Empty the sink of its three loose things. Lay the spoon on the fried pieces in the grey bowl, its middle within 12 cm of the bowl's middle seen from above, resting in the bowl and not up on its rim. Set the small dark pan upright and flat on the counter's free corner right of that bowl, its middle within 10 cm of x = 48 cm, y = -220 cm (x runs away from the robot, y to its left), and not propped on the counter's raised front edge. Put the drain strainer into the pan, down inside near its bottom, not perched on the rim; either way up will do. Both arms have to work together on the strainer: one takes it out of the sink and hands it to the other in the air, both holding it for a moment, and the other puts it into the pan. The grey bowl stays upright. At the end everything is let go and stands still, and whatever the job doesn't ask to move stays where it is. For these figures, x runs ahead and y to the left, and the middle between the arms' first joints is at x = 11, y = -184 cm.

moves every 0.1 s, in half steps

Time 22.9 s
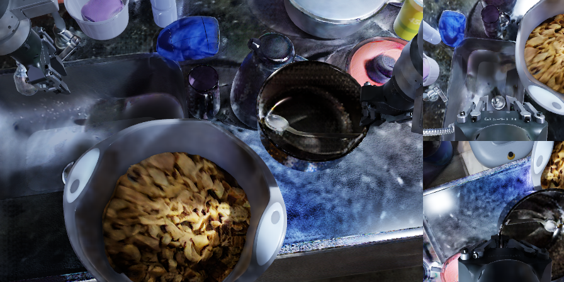C567 R563678331493599512403490521005e631594260 L434681354515598512528507404035e393565271

R566528481e530550444 L493546493496476497500e510500510
R559532486e525550448 L495544493496478497500e518494511
R559536490 L489542496498478498500
R559540490500504502496 L489544496498476498500
R536524494 L495530493498486498500e521490510
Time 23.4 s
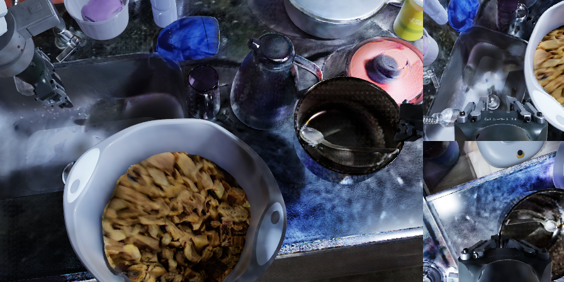C567 R578687328493599512403491523005e637609249 L432692352515598513547504412035e393568273

R529530497 L497530495498486498500e532484514
R539544499 L488540500500482500500
R548558494 L485554493498478500500
R540562493 L488560490496480497500e512514522
R534566494 L487562494498482498500e522510526
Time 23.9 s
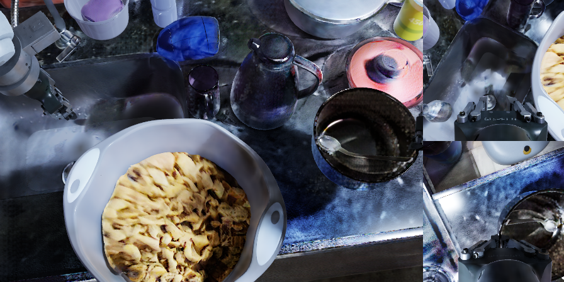C567 R588698329493599513403490523005e638619243 L430703352514598515561503421035e397569278

R530568493 L480564497498482500500
R523568494 L481568495498484500500
R517568495 L480568499498484498500
R515572493 L480570499498484498500e511530530
R510544491 L488542500500490498500e522510524
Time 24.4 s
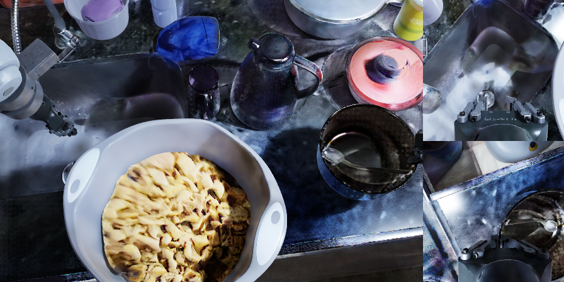C567 R594715328493599512403490523005e638620242 L426720351514598515572501430035e398576284

R505540493 L488540500500492500500
R504544501 L486546502500490500500
R508548491 L486552498498490500500
R505532493 L491532503500494498500
R501524496 L493524505500494498500
